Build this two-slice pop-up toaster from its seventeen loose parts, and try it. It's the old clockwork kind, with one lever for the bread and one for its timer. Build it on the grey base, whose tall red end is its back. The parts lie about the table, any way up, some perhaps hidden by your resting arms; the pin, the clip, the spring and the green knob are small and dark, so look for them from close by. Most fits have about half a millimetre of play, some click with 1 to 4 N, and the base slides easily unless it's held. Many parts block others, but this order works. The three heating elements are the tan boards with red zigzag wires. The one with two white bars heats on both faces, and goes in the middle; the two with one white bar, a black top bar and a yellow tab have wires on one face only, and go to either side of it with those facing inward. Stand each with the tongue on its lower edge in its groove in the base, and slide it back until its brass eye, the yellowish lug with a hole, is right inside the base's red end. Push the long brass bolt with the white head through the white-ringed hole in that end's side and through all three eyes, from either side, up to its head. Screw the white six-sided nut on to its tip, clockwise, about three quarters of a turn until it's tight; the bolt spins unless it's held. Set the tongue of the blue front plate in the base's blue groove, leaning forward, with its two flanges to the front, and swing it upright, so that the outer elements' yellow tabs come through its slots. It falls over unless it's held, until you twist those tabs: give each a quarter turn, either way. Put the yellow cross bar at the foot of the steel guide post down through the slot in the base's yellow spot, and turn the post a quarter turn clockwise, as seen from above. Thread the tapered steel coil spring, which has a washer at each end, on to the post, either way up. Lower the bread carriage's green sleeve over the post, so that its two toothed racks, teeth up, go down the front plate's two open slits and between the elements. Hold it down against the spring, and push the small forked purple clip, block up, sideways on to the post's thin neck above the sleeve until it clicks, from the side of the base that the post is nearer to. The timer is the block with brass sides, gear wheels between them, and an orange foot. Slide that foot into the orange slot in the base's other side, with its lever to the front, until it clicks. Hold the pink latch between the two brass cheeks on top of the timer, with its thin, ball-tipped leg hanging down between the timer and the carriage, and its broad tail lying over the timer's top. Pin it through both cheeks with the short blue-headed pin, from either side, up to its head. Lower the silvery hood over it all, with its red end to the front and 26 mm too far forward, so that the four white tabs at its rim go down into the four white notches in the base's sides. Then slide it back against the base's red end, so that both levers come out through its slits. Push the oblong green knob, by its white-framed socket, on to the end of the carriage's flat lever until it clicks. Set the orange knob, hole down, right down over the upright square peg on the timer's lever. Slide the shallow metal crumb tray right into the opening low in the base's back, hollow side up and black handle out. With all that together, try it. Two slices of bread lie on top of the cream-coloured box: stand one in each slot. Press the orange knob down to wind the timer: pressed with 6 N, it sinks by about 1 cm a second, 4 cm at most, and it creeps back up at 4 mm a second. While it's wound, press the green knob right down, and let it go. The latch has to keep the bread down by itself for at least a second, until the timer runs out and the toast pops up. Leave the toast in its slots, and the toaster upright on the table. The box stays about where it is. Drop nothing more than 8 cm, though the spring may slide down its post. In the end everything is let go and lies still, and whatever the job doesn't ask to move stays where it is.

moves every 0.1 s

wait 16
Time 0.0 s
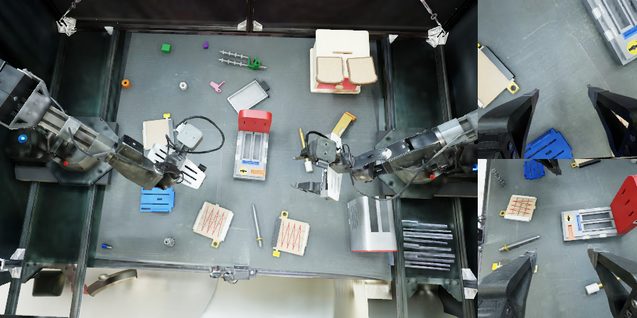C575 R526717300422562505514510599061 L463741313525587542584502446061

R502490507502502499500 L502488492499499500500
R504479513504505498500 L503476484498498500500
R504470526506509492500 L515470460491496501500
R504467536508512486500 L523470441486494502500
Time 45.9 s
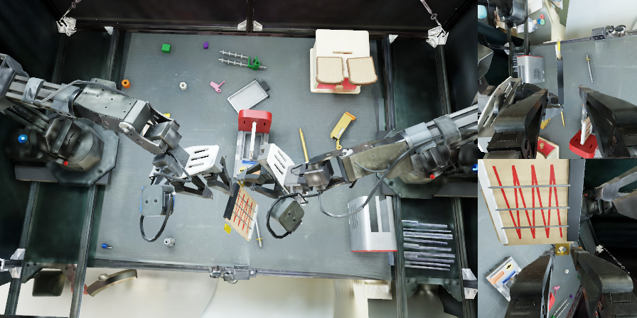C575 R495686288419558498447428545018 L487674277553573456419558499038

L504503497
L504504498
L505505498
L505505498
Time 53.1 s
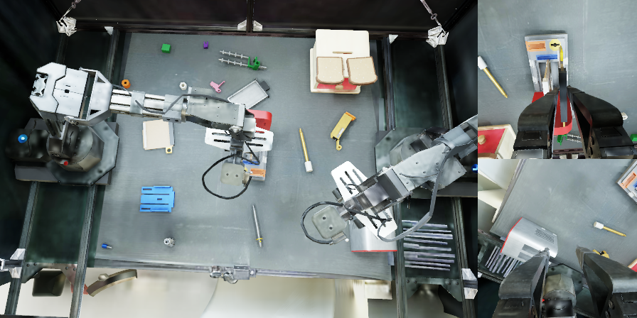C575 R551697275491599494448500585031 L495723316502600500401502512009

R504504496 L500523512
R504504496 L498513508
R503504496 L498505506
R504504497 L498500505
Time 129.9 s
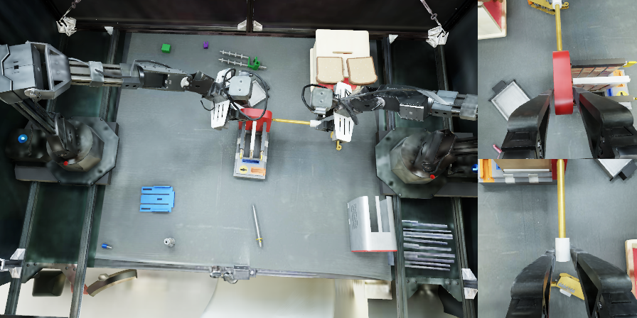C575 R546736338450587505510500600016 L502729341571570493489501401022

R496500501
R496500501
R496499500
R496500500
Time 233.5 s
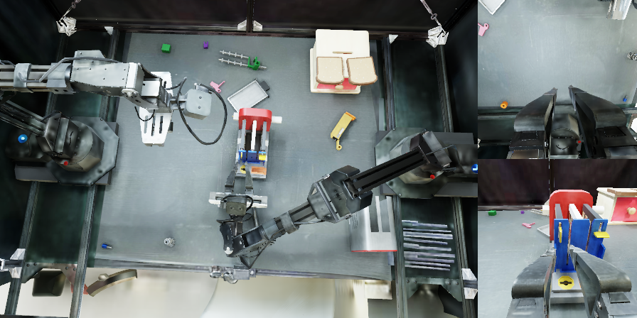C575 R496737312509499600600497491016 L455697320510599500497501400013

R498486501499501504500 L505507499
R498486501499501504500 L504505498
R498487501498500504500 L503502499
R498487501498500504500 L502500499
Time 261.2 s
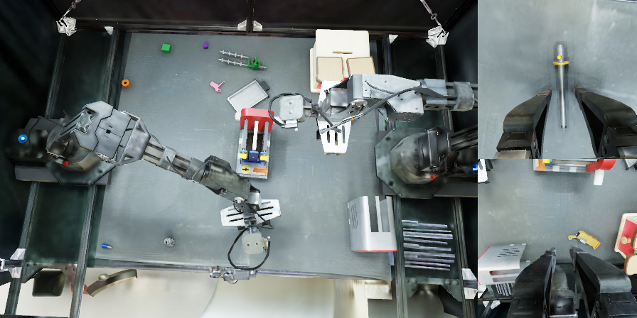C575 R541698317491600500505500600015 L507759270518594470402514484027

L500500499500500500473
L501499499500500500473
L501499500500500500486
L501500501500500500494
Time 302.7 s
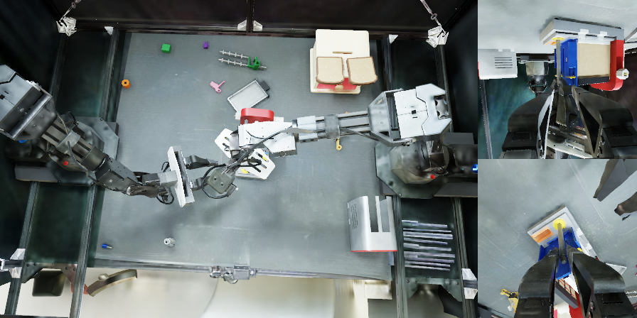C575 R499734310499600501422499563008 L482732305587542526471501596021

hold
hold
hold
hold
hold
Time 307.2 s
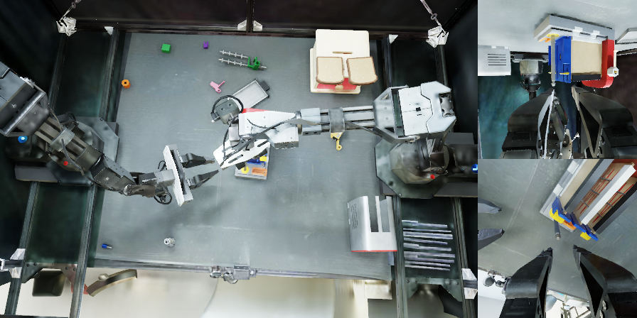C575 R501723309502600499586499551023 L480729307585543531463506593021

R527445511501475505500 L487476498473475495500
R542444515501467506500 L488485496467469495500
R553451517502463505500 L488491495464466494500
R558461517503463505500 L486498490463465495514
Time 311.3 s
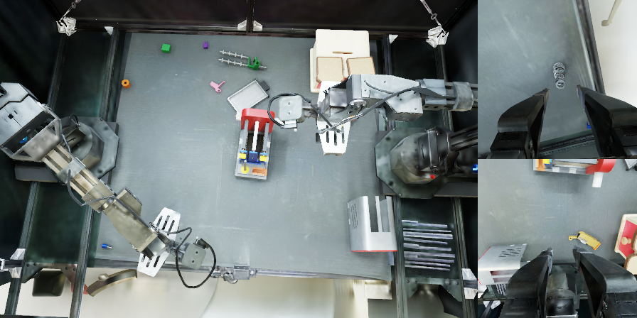C575 R540698317491600500504500600023 L447741258501600499465499406034

L499510502
L499507502
L498505502
L499503502
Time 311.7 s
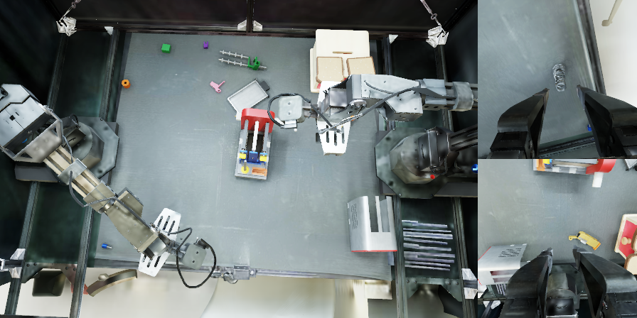C575 R540698317491600500504500600023 L447743258501600499465499406034

L499503502
L499503503
L499503502
L499503502
L499503503
L499503503
L499503502
L499503502
L499503502
L499503502
L499503502
L499503502
L499503502
L499503502
L499503503
L499502502
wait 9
L500502500500499500500
L500504501
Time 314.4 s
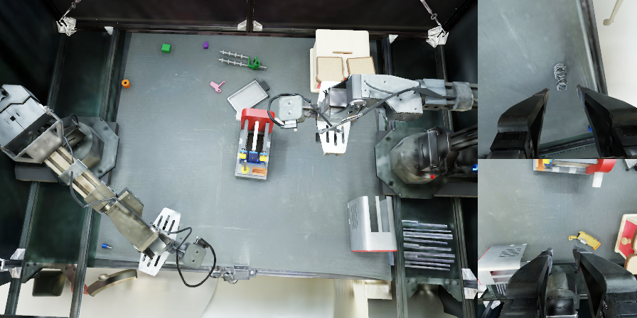C575 R540698317491600500504500600023 L447744259501600500465500406034

L501506501
L501507500
L501506500
L501505501
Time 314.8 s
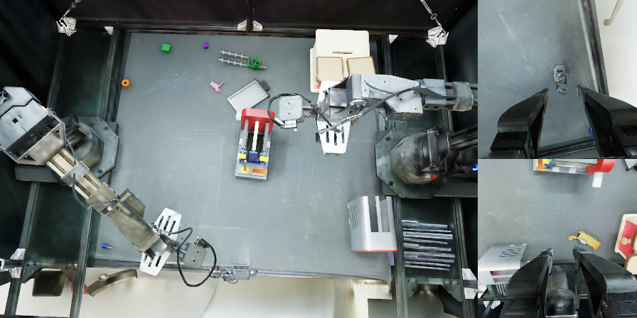C575 R540698317491600500504500600023 L447746258500600500466500406034

L500506501
L500505500
L500505501
L500505500
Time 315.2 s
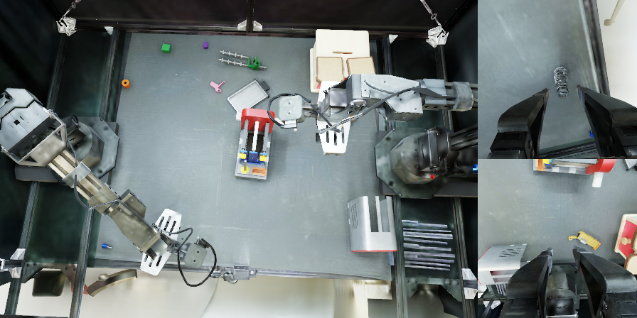C575 R540698317491600500504500600023 L447748258500600500466500406034

L500504500
hold
hold
hold
hold
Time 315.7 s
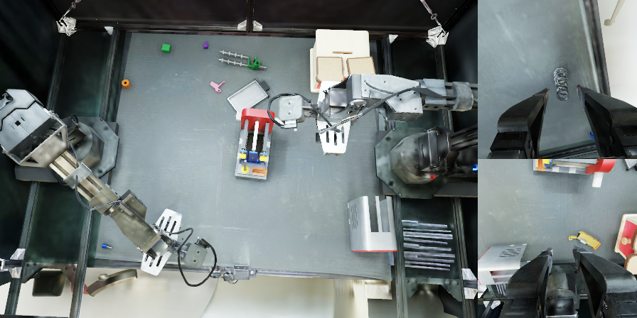C575 R540698317491600500504500600023 L447748258500600500466500406034

L501500501500499500466
L501500501500499500466
L500500501500499500479
L499500500500500500487
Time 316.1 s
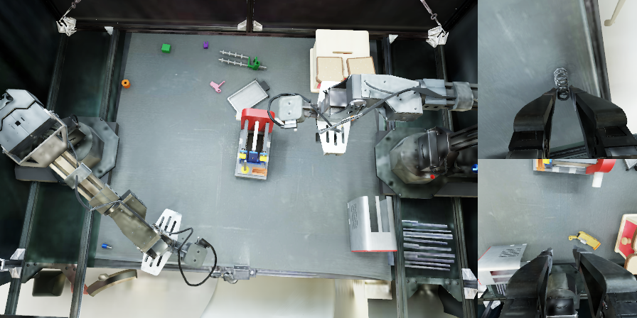C575 R540698317491600500504500600023 L447748258500600500466500406014

L500500500500500500487
L500500500500500500487
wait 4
R501500486500495500500 L504486501500498500490
R501500472500490500500 L508472501500496500490
R505500450500481500500 L523453504499486499490
R509500436500475500500 L537439507498476497490
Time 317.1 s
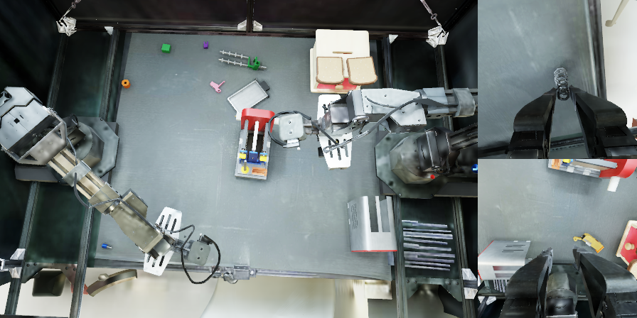C575 R541698306492600499491500600023 L450741260498600502476501403014

R515499431499473500500 L551436517498466497490
R520499432499473500500 L557438525498460497490
R522499441499476500500 L559445534498456497490
R523499448499478500500 L559453539498454498490
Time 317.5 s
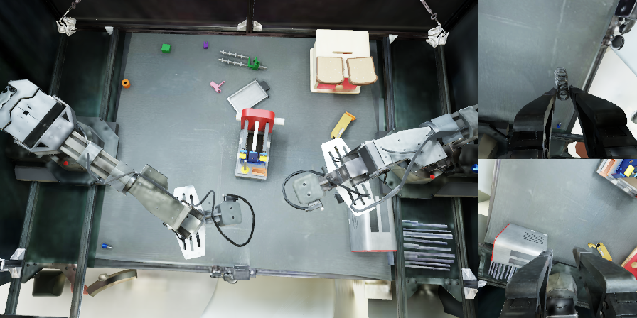C575 R547698284493600496461501592023 L469722268501600500527500404014

R521499459500482500500 L556459546498453498490
R520499466500485500500 L554463551499453499490
R513499479500491501500 L548467555499454498490
R506499490500495501500 L543470558499455498490
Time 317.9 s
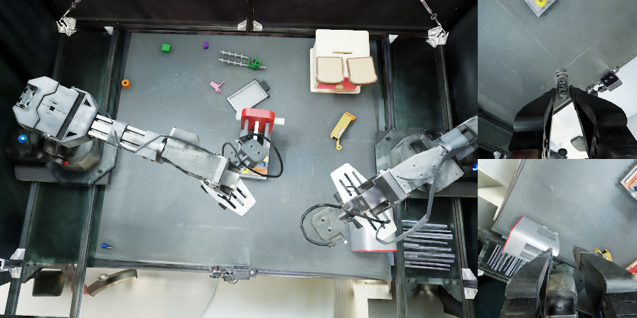C575 R552698274493600495448501585023 L485712283501600500572499430014

R502499497 L535478556499460499490
R501499498 L529485553499464500490
R501499498 L522494545500470500490
R501499498 L516501538500475500490
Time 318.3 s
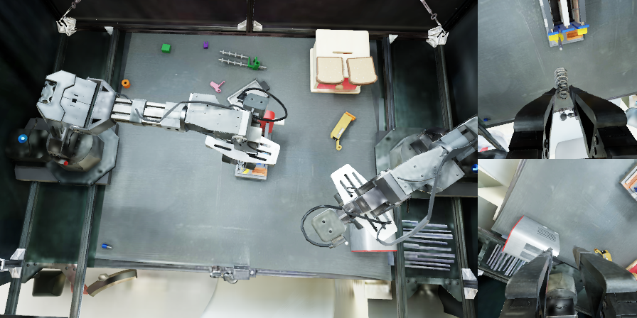C575 R552698274493600495447501585023 L496708303500600500597500475014

R501499498 L509508525500484499490
R501499498 L505511515500491499490
L502508507500496500490
L500502503
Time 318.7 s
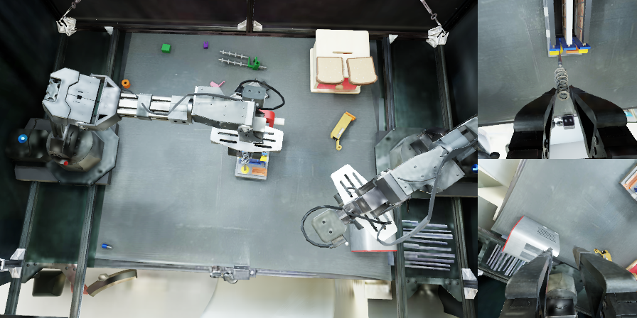C575 R552698274493600495447501585023 L499712308500600500599500486014

L500499503
L500498503
L500498503
L500497503
L500497503
L500497503
L500497503
L500497503
L500497502
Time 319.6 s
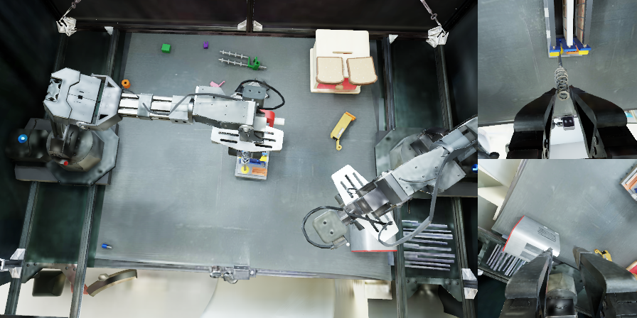C575 R552698273493600495446501584023 L499712308500600500599500486014

L500498502
L500497501
L500497501
L500500501501500499490
L500502501501500498490
hold
L500500500
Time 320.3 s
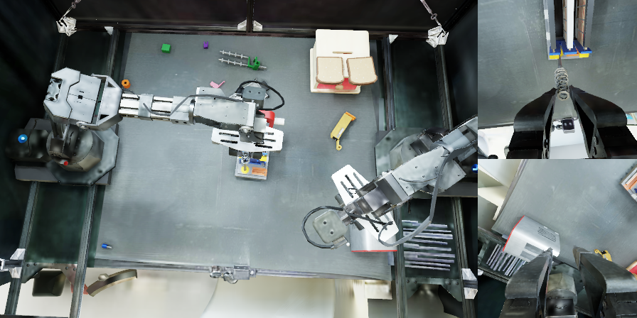C575 R552698273493600495446501584023 L499714309500600501599500486014

L499499499
L499498499
L499498499
L499498499
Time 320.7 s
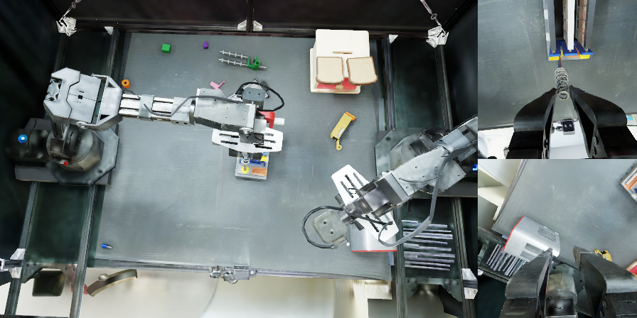C575 R552698273493600495446501584023 L499716309500600501599500487014

L499498499
L499496499
L499494499
L499493499
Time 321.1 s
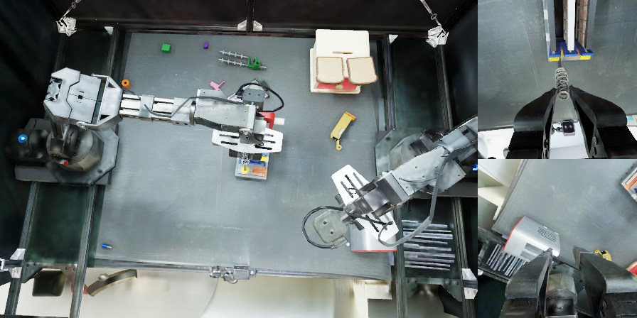C575 R552698273493600495446501584023 L499717309500600501599500487014

L499494499
L499494499
L499493499
L499494499
L500495500
L500497499
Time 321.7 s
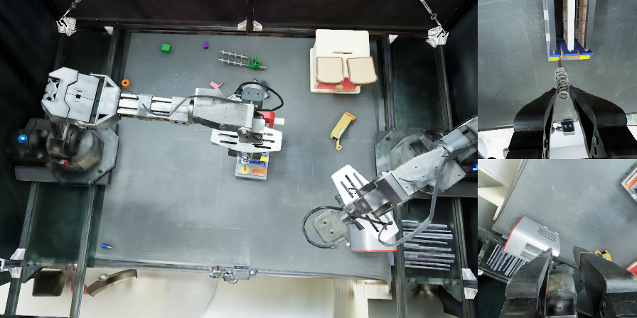C575 R552698273493600495446501584023 L499716309501600501599499487014

L500498500
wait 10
L500501500
L500502498
L500504499
L499506499
L498505499
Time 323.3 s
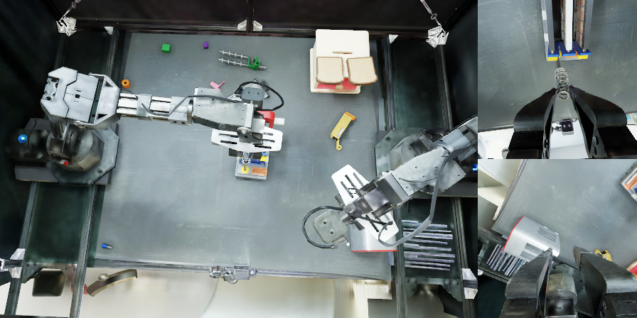C575 R552698273493600495446501584023 L499716309502600501599498487014

L498505499
L498504499
L498504499
L498504499
L498504499
L498504499
L498504498
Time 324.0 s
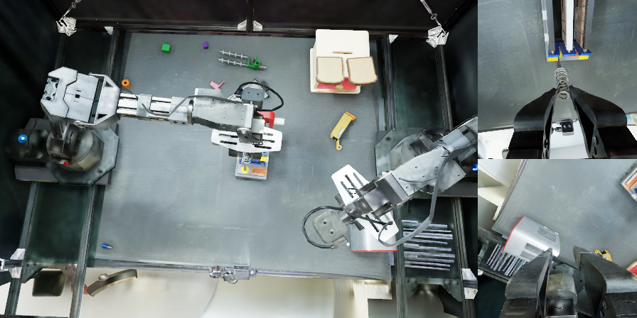C575 R552698273493600495446501584023 L499716309502600501599498487014

L498503499
L499502498
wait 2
L499503499
L499506500
L500505500
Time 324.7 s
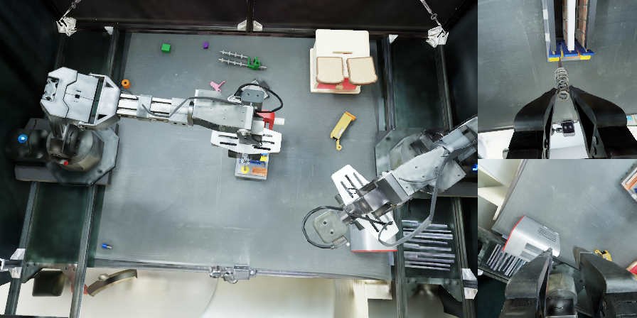C575 R552698273493600495446501584023 L499717309501600501599499486014

L500505500
L500506501500500501490
L500505501
L500506501
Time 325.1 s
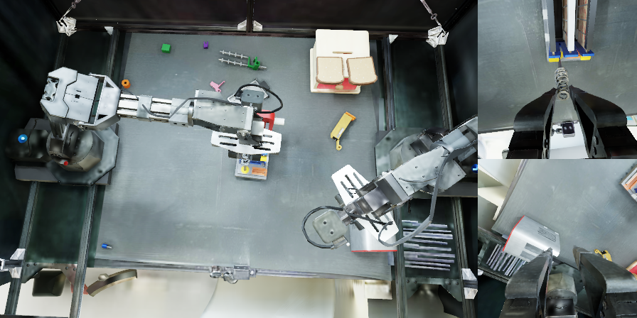C575 R552698273493600495446501584023 L499718309502600501599498486014

L500508500500500502490
L500507500
L499507501
L500507500
L500507500
L500507501
L500507500
L500507500
L500507500
L500507500
L500507500
L500507500
L500507500
L500507500
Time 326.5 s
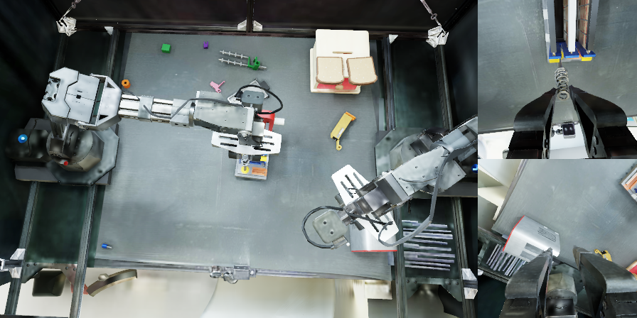C575 R552698273493600495446501584023 L499719309501600501599499486014

L500505500
hold
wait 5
L500504501
L500508501
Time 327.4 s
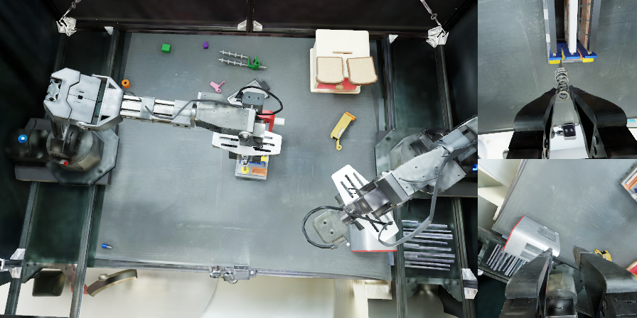C575 R552698273493600495446501584023 L499721309500600501599500486014

L500511500
L500512500
L500512501
L500512501
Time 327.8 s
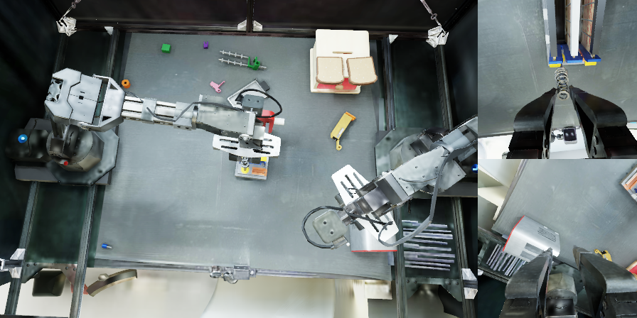C575 R552698273493600495446501584023 L499725308500600501599500486014

L501512500
L500512500
L500513500
L500513500
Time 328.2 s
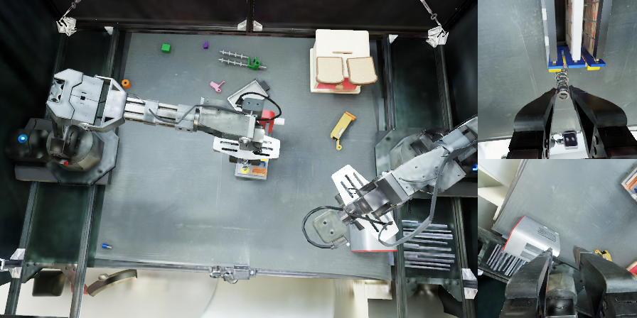C575 R552698273493600495446501584023 L499729308500600501599500486014

L500511500
L500509500
L500508500
L500507500
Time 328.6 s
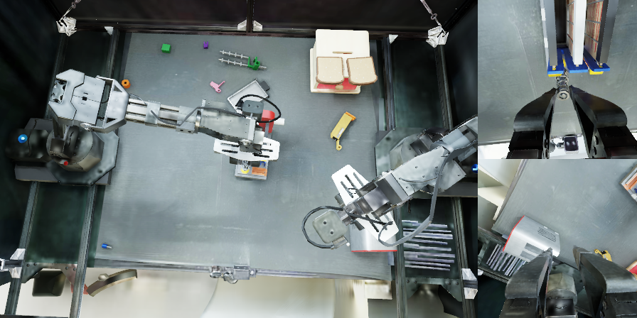C575 R552698273493600495446501584023 L499732308500600501599500486014

L500505500
L500505500
L500506500
L500507500
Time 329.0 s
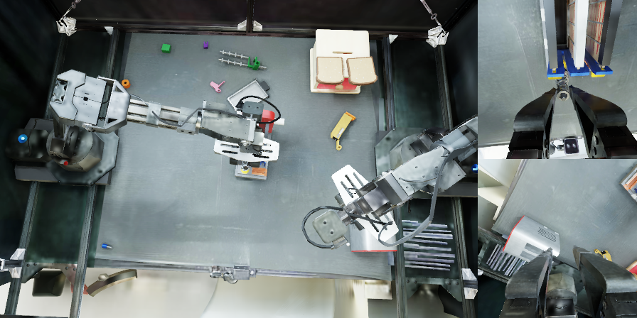C575 R552698273493600495446501584023 L499734309500600501599500486014

L500506500
L500504500
L500502500
hold
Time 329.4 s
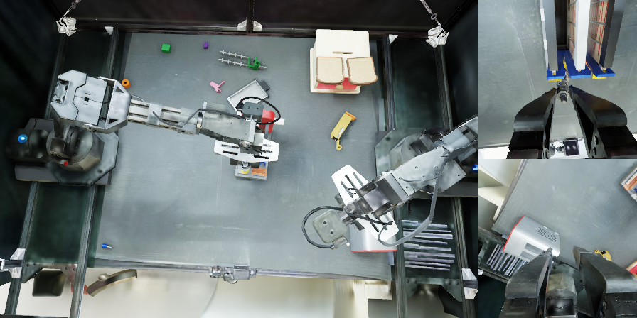C575 R552698273493600495446501584023 L499735309500600501599500486014

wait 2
L500501500500500500514
L500500500500500500512
L502489500499500499509
L504477499499500497500
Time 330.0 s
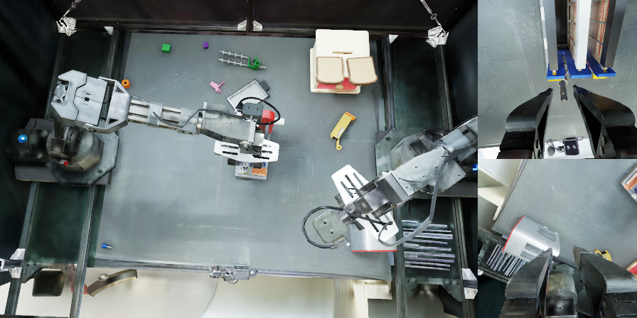C575 R552698273493600495446501584023 L499735308499600500599501486024

L504473499500500497500
L504471500500500497500
L504470500500501496500
L504468500500501496500
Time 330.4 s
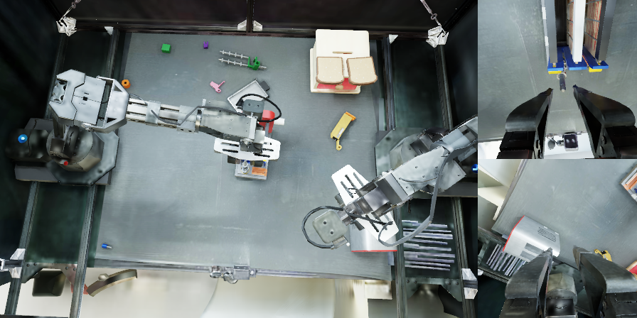C575 R552698273493600495446501584023 L499730308499600500599501486024

L504474500500500496500
L503481500500500497500
L503485500500500497500
L503486500500500497500
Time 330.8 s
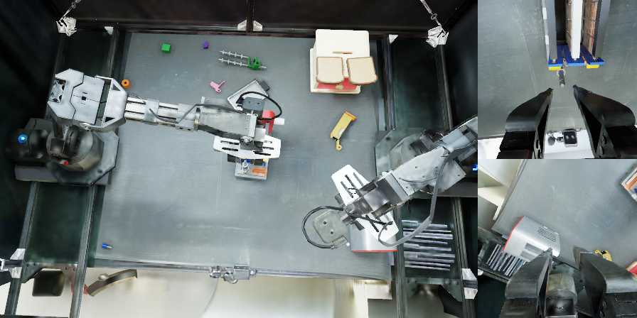C575 R552698273493600495446501584023 L499727308499600500599501487024

L503487500499500496500
L503487500499500496500
L503488501500500497500
L502488500
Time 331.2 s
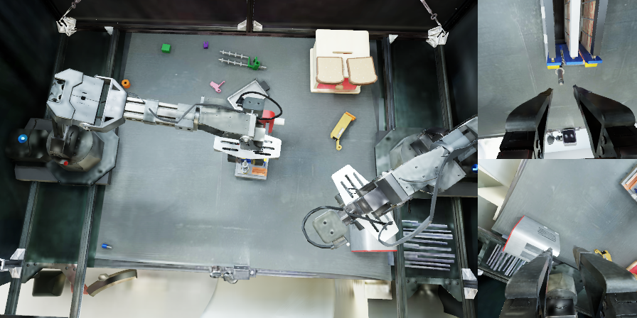C575 R552698273493600495446501584023 L499727308500600500599500487024

L502489501
L503489501
L503489501500501497500
L503489501500501497500
L503489501
L503489501
L503489501
L503489501
L503489501
L502489500
L502490500
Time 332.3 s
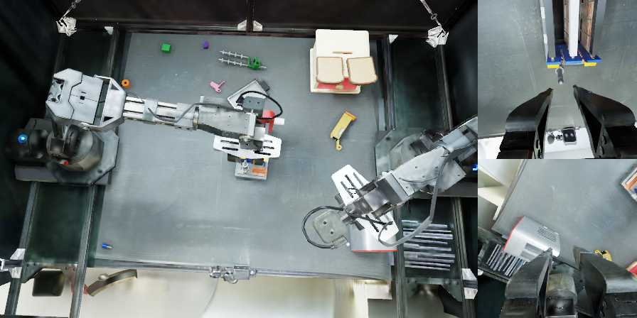C575 R552698273493600495446501584023 L499726308500600500599500486024

L502492501
L501494501
L501494501
L501494501
L501494501
L501494501
L502494500
L502494500
L501495500
L501495501
L501495501
L501495502
L501495501
L501495500
L501496500
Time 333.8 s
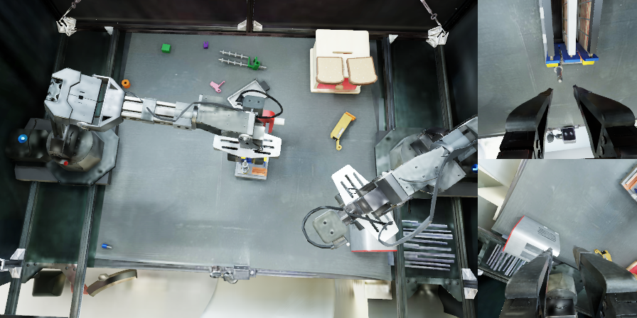C575 R552698273493600495446501584023 L499724308502600500599498486024

L501497500
hold
hold
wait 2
L499486505500497500500
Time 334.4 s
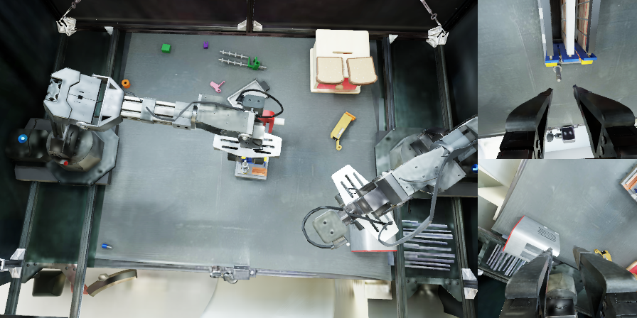C575 R552698273493600495446501584023 L499723308502600500599498486024

L500473510500495500500
L497467532499482500500
L494469554499470500500
L490482572499460501500
